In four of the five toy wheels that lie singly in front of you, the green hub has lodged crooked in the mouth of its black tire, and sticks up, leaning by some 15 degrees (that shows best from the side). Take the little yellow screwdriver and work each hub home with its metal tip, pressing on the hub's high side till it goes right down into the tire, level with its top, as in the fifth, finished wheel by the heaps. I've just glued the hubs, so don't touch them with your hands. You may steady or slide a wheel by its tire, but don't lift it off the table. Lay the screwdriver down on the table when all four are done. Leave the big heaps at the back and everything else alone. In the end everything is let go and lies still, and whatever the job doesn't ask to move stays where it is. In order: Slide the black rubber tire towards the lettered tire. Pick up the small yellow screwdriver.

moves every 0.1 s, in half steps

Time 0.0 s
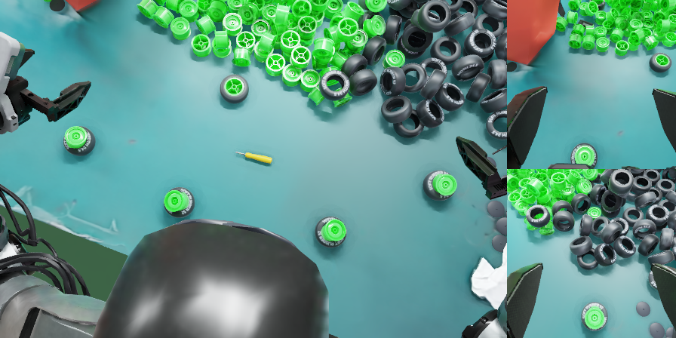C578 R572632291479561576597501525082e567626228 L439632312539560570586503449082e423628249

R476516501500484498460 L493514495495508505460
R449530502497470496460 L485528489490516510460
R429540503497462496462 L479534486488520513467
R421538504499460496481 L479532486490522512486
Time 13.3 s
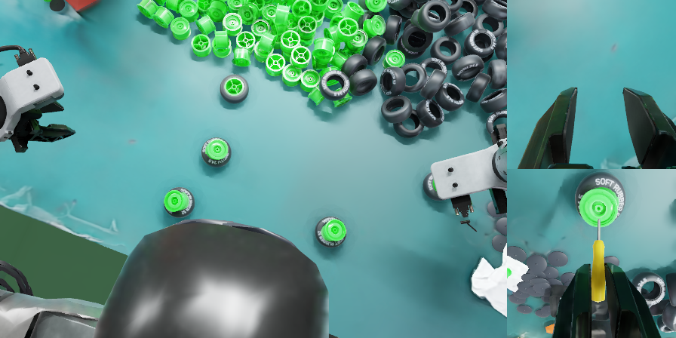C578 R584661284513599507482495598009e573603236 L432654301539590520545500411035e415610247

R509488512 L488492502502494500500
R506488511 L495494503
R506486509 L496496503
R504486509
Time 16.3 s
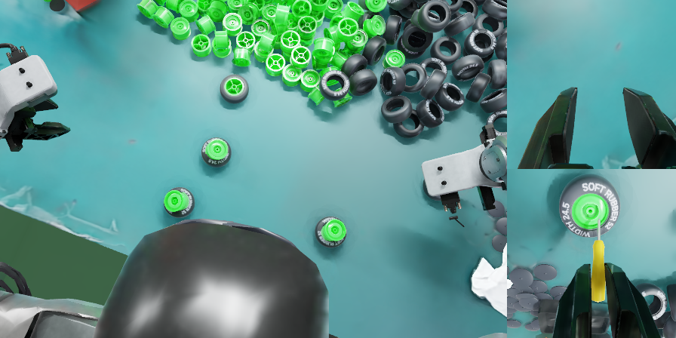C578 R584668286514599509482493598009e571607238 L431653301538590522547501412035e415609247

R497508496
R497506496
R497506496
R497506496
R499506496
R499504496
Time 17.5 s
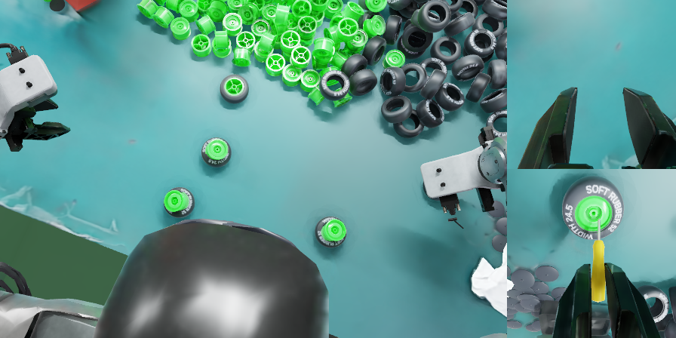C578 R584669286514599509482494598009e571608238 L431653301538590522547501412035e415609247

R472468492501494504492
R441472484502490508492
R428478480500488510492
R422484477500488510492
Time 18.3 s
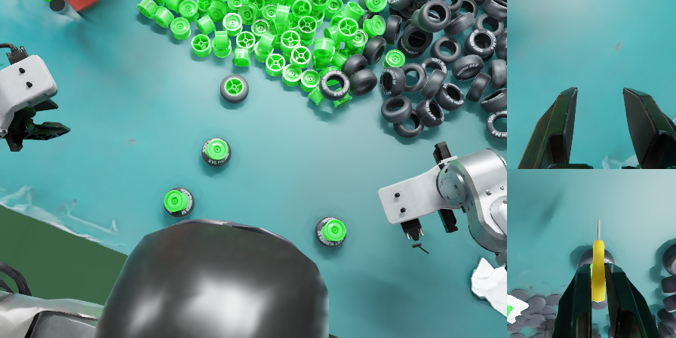C578 R563663278506599509470493595009e574603232 L431653301538590522547501412035e415609247

R429492472499492506492
R429492472499492506492
R429494472499490506492
R433498471497490507492
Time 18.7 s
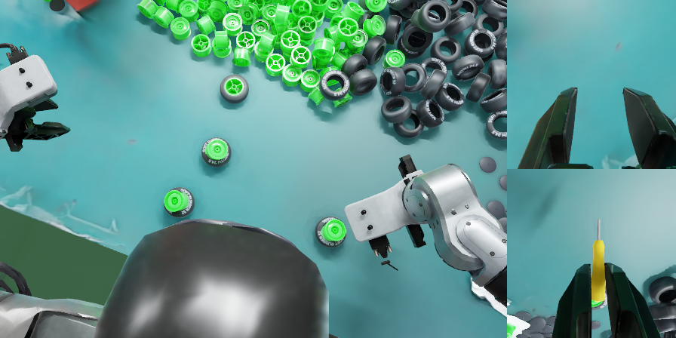C578 R552662274502600509466492594009e574604232 L431653301538590522547501412035e415609247

R457500480499494504492
R466498485498494502492
R469498486498494502492
R464498485499492504492
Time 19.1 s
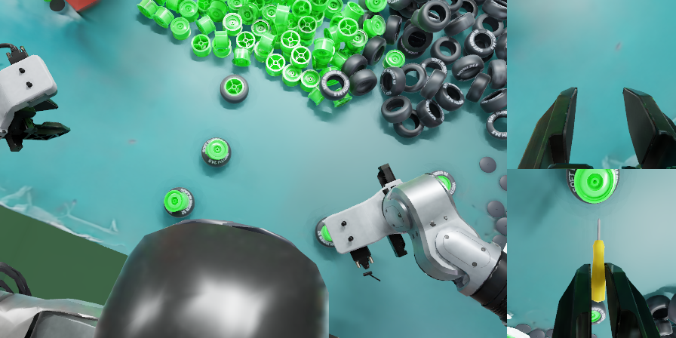C578 R544662270499600508462492592009e573606234 L431653301538590522547501412035e415609247

R471498488501494504492e497496513
R476498491500494502492e497492513
R479502486
R480504484495496503492
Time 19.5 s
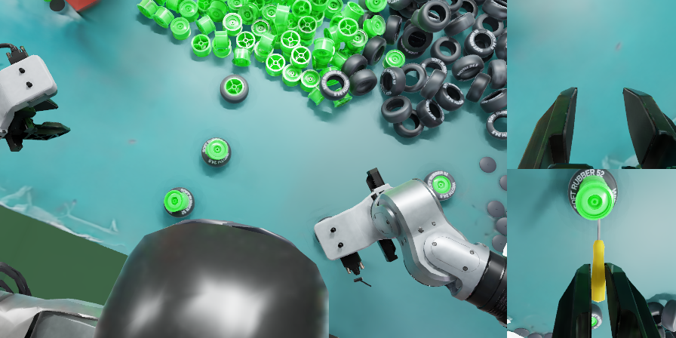C578 R540661269498600508460492591009e573606235 L431653301538590522547501412035e415609247

R479500488496496503492
R480498490498496502492
R484500491
R491500496
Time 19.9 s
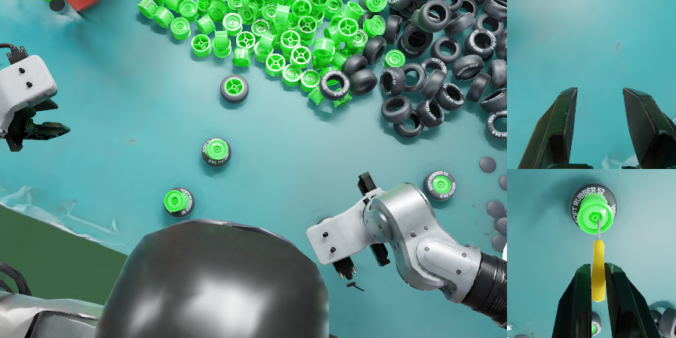C578 R538661268496600507459492591009e572607236 L431653301538590522547501412035e415609247

R494500499e501490504
R496500499e501490504
R497502495
R496502493
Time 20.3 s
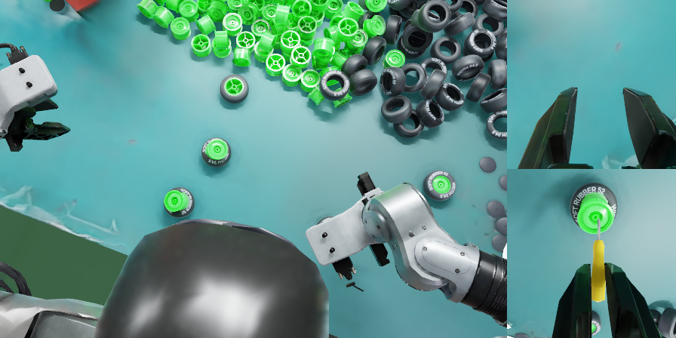C578 R538661268497600507459492591009e572606237 L431653301538590522547501412035e415609247

R497500496
hold
hold
hold
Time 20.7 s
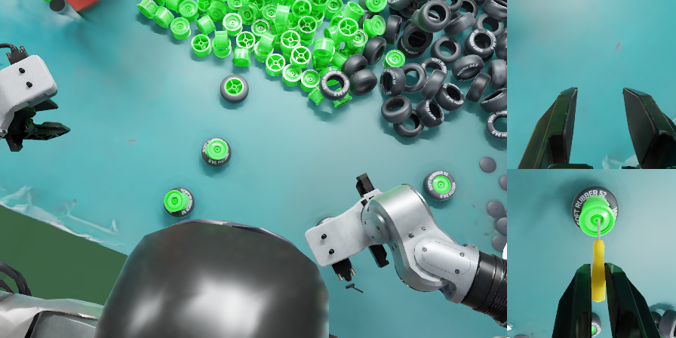C578 R537661267497600506458493591009e572606237 L431653301538590522547501412035e415609247

hold
hold
R498510502
R498522502
R500526502
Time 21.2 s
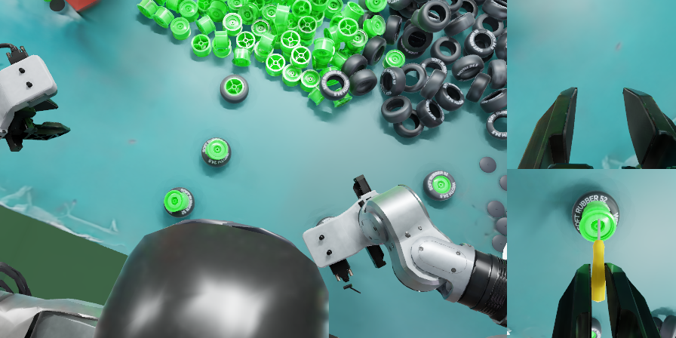C578 R537663267496600506458493590009e572607238 L431653301538590522547501412035e415609247

R505524503
R503520504
R502516502
R502514502
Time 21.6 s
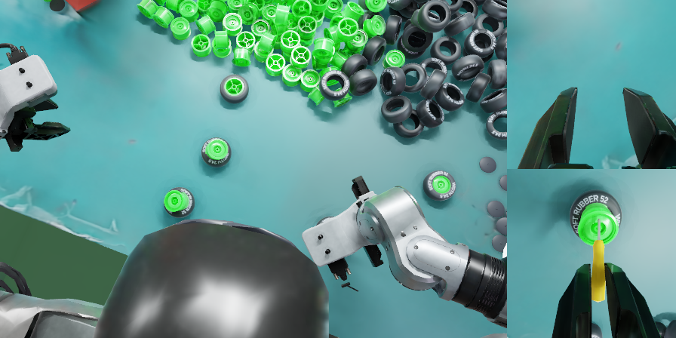C578 R537666267496600506458493591009e571609238 L431653301538590522547501412035e415609247

R502512502
R502512502
R500510500
R502510500
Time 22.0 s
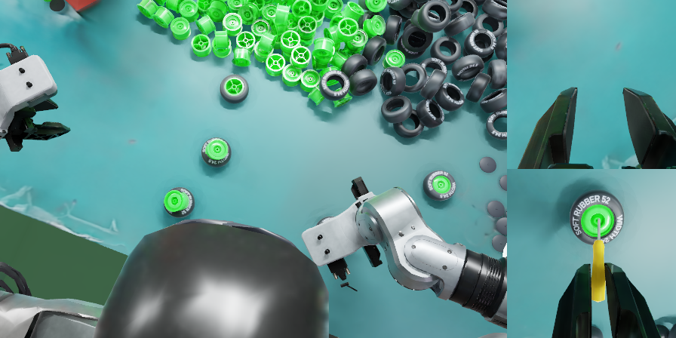C578 R537668267496600506459493591009e571610238 L431653301538590522547501412035e415609247

R502510500
R500508502
R500508502
R502512502
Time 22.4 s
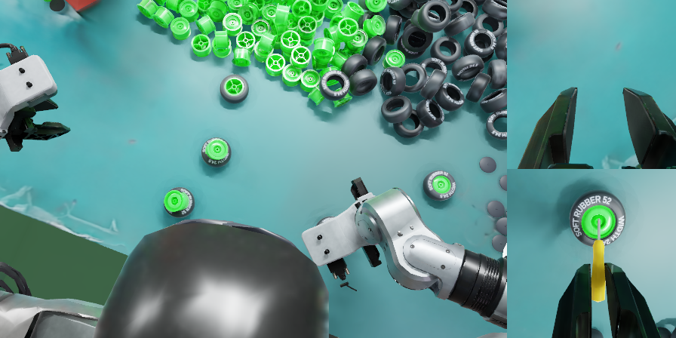C578 R537669267496600506459493591009e571610238 L431653301538590522547501412035e415609247

R505516503
R505514503
R502508502
hold
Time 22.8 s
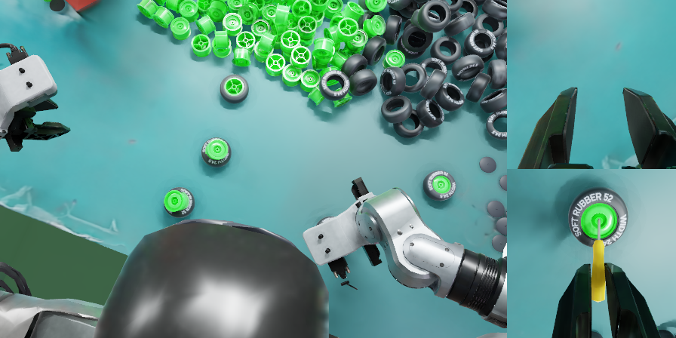C578 R538670268497600506459493591009e571610237 L431653301538590522547501412035e415609247

hold
hold
R500488500
R500474500
R475468519504492501492
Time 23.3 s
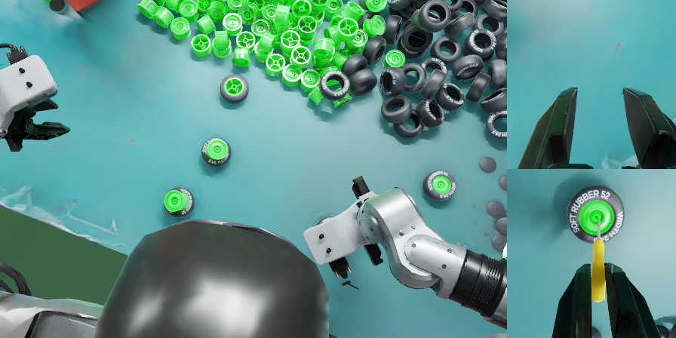C578 R537668268497600507458492590009e571610238 L431653301538590522547501412035e415609247

R450474537506486501492
R445482540508486498492
R452488543507490494492
R450490545507490494492
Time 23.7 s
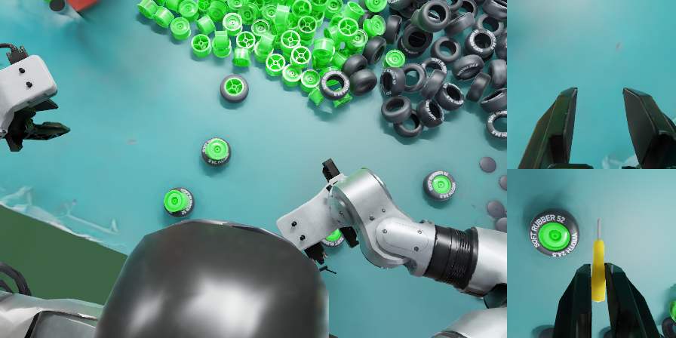C578 R526665275495599511449488585009e565612247 L431653301538590522547501412035e415609247

R452490545507490494492e455492560
R454492546507492494492e453484557
R448496544503492495492
R449500539504494497492
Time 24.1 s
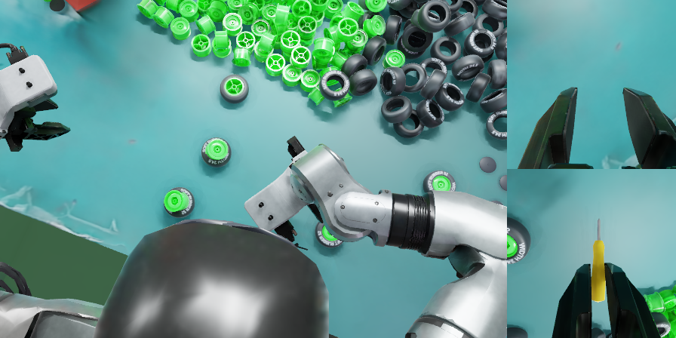C578 R516663284496599515442485580009e556611258 L431653301538590522547501412035e415609247

R450496545505494497492
R447492550505492497492
R447492548505490497492e442478537
R447492550505490497492e441474533
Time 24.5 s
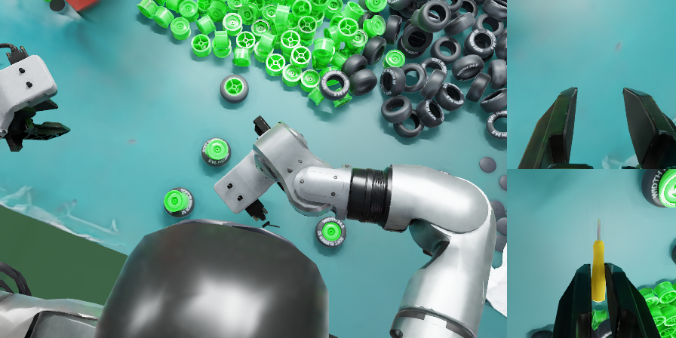C578 R506662292497598519437484576009e546610264 L431653301538590522547501412035e415609247

R449494547505492497492
R450496543505492497492
R470494533505496497492
R476492530506496499492
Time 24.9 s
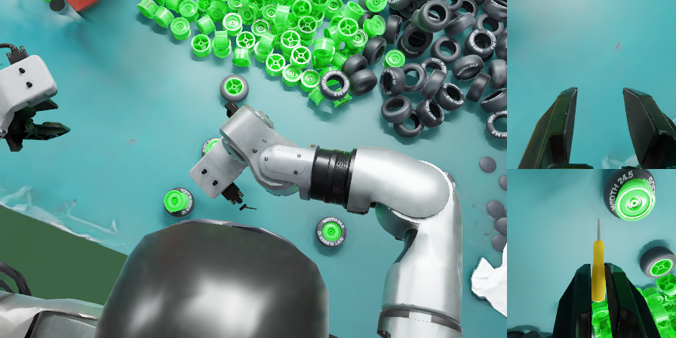C578 R498662297498598521432483572009e537609267 L431653301538590522547501412035e415609247

R473492528504494499492
R471490528504494499492
R477490525504496499492
R482490520504498501492
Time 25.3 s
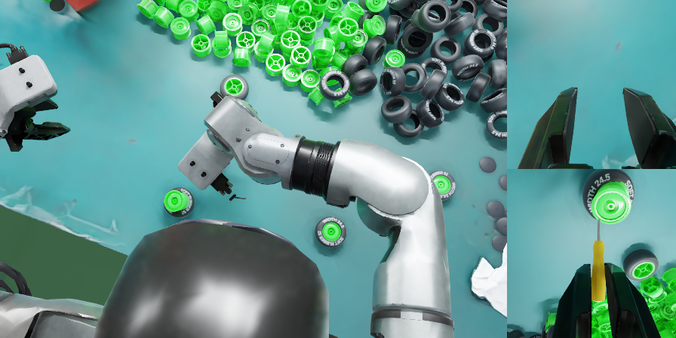C578 R493662301498597523429483569009e532608268 L431653301538590522547501412035e415609247

R483490518504496501492
R483490518
R483490516504496501492
R483490516
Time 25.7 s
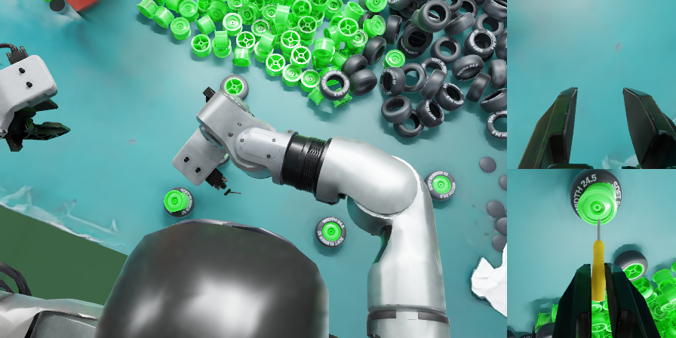C578 R491662303498597524428482567009e530608268 L431653301538590522547501412035e415609247

R487490515e482484504
R490490512e488484502
R497494505
R496496503
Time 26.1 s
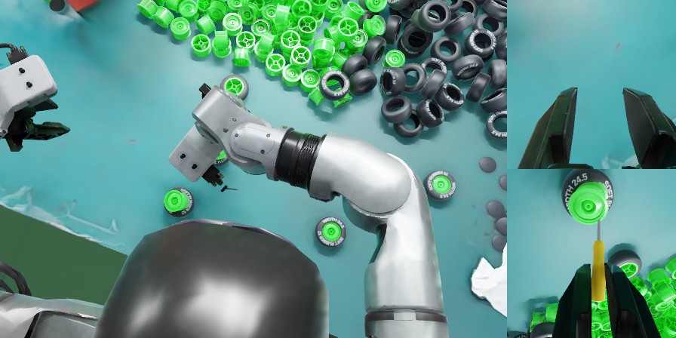C578 R490661304497597524427481566009e528606269 L431653301538590522547501412035e415609247

R495494503
R497494505
R496494503
R498496502
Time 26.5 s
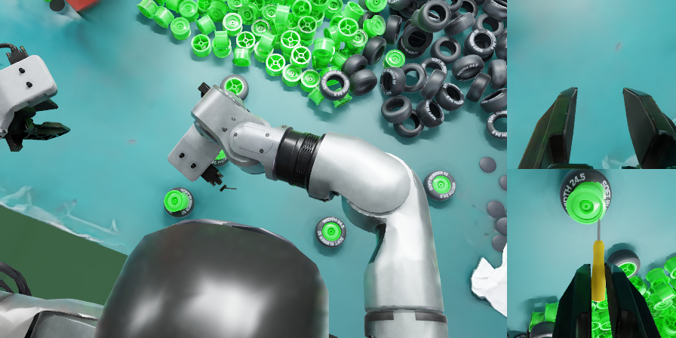C578 R490661304497597525428481566009e528606269 L431653301538590522547501412035e415609247

R498496502
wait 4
R496508499
R489518498
R493522497
